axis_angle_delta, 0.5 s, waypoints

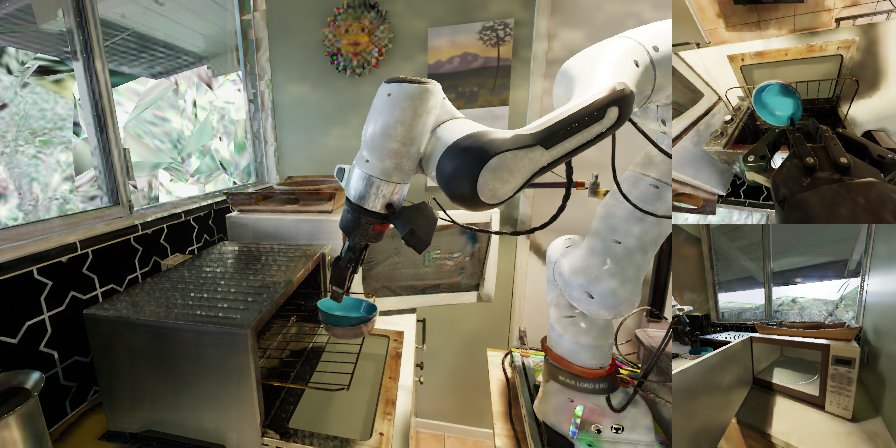R 416 251 256, 35 -9 -93, 1 100 -9, 33. Camera 220 762 499, 36 -91 -23, -93 -36 -4

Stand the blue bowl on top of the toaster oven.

position: 0.7 0.2 -5.1; rotation: -0.29 -0.85 -0.45 0.9; gripper: 3.2
